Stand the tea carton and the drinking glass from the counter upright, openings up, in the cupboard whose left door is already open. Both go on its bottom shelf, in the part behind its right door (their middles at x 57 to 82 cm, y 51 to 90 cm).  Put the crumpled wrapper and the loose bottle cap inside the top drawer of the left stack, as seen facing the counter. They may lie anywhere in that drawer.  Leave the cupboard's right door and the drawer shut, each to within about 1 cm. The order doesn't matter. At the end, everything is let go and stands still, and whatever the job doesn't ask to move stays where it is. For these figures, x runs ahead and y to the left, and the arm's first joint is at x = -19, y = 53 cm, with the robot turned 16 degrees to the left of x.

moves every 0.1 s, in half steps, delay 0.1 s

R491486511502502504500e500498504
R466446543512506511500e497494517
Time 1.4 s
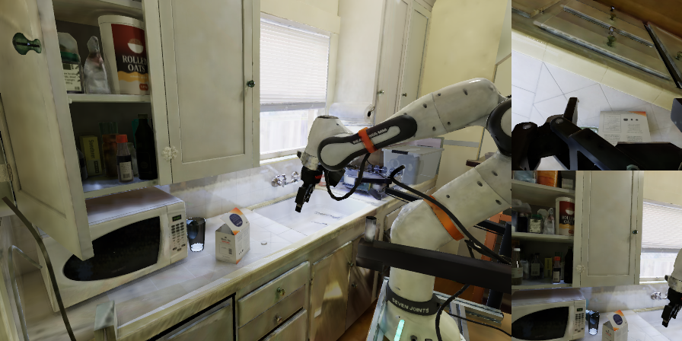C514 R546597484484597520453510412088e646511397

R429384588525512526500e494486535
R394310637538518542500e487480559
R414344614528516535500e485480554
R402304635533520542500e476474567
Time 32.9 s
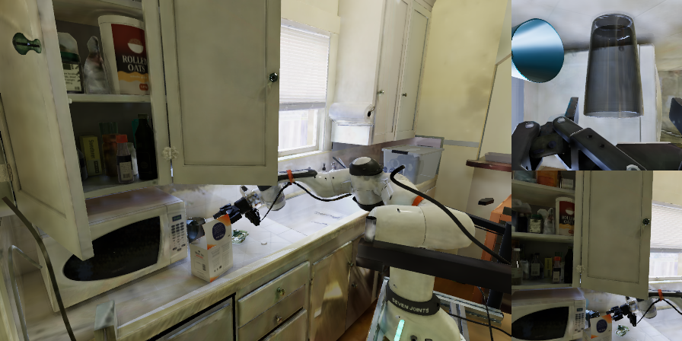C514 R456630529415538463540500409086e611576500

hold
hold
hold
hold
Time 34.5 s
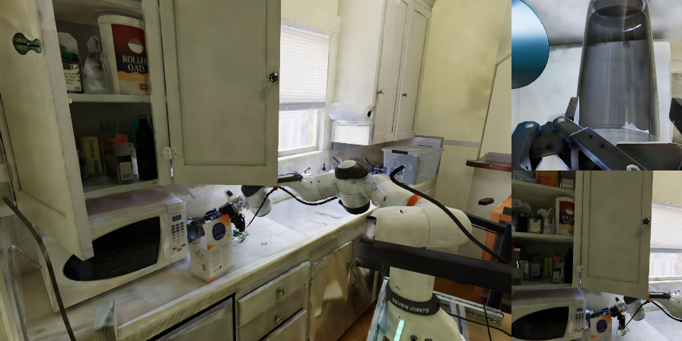C514 R439634520416538462542502409086e597579499

R474506497
R479506497e474496492
R479504497e476494493
R479506497
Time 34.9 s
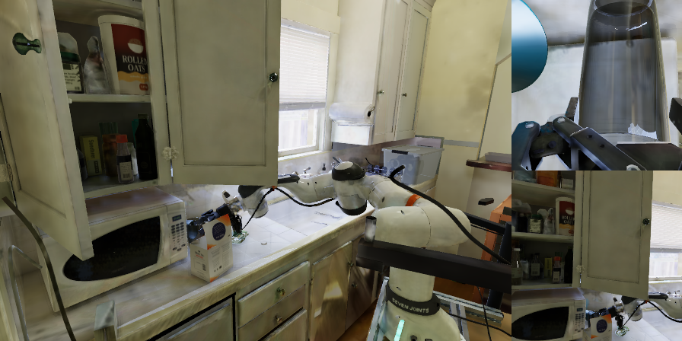C514 R436635519415537462541501409086e593580498

R479504497
R482502499
R488500500
R492500502
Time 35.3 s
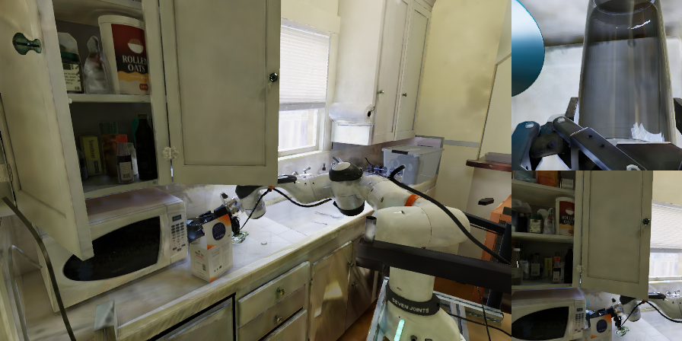C514 R433635518415537462541500409086e591580497

R495500504
R498500503
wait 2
R497500501501500498460
R497500501501500498460
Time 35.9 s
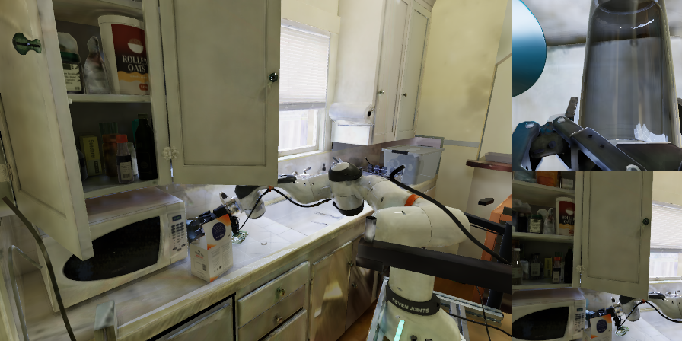C514 R433635518415537462541500409084e590580497

R500500500501500498460
R502500501500500500460
R502500501500500500460
R502500501500500500460
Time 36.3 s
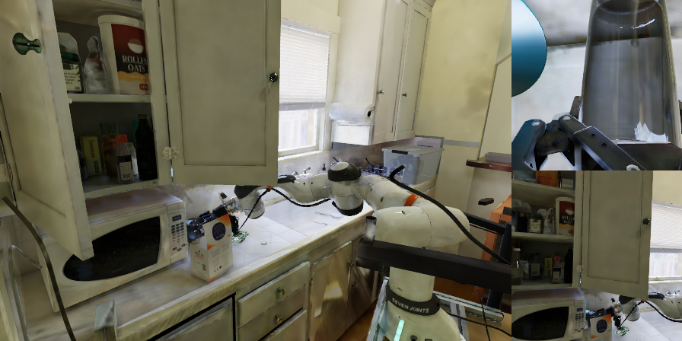C514 R432635518415538463541500409080e590580497

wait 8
R503478499
R504456500
R517436503
R527422502
R554422490
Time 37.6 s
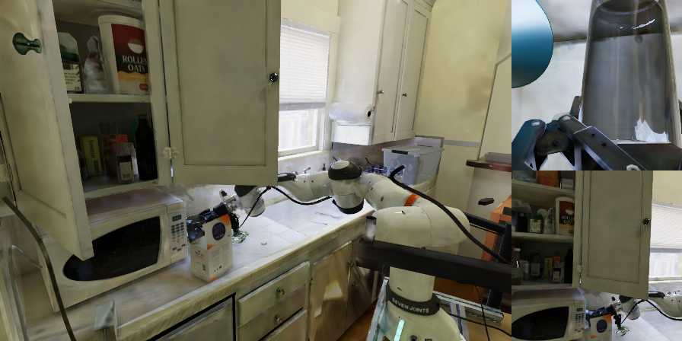C514 R433632520415539464540502408080e591578497

R576428479494498503490
R596438470493496505490
R575452469493498505490
R576452468494498506490
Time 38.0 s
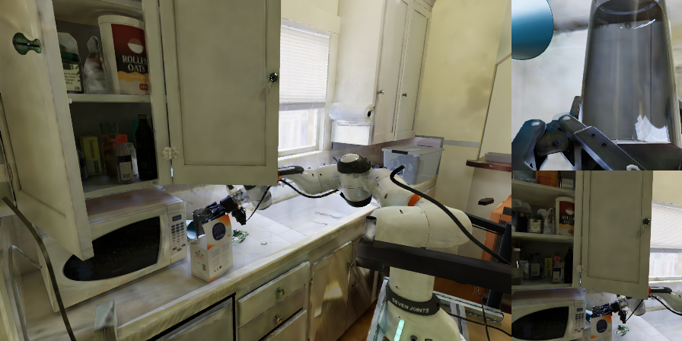C514 R442625521415539463540501408080e600572499

R574448464494498506490
R572442463496498507490
R585416468496502507490
R597392472498504508490e622456485
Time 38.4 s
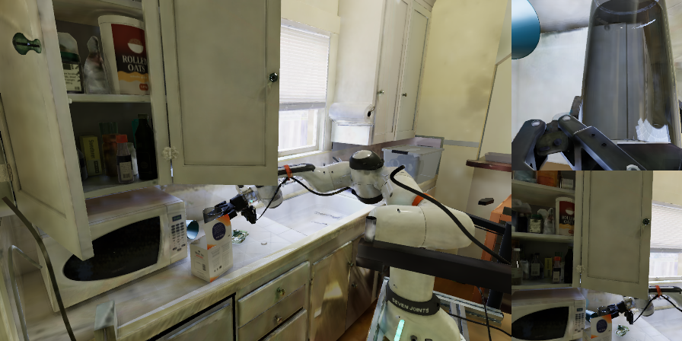C514 R453623519415538462540499409080e612568499

R600366479497506505490e625442475
R600350482498508503490
R590342487499508502490
R582340489500508500490
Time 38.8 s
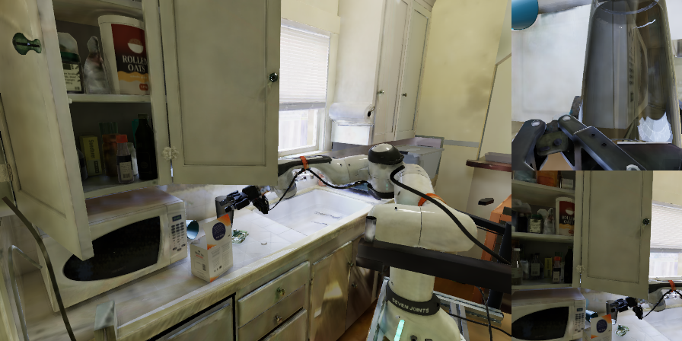C514 R467607519413535465537499407080e627561496

R572338491499510497490
R567338492498508496490
R546380487
R531424483
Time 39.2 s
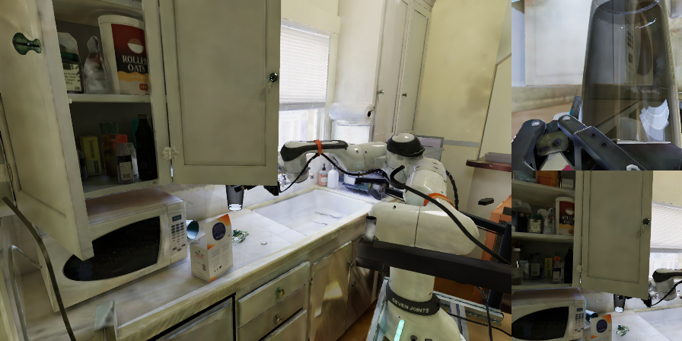C514 R477586521411535471530498405080e638551490

R514460480
R505472480
R503472483497496505490
R502470488497498505490
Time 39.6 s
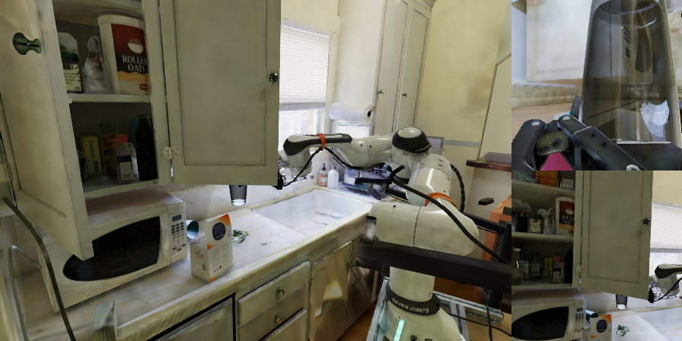C514 R479583520412538472530498405080e640546487

R503468490
R505472491
R506482494
R504492498
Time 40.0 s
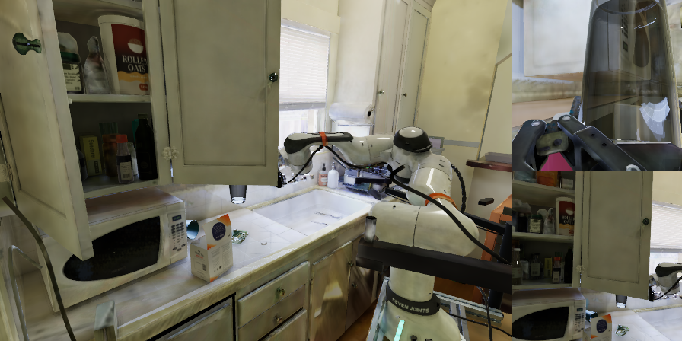C514 R480579519412537471530498405080e641546487

hold
hold
hold
hold
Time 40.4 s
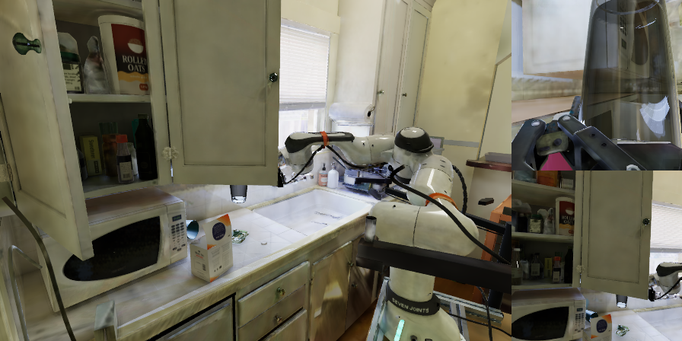C514 R480579519411536471530497405080e642546487

hold
hold
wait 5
R496496500e496500502
R489482496503498499490e493502505
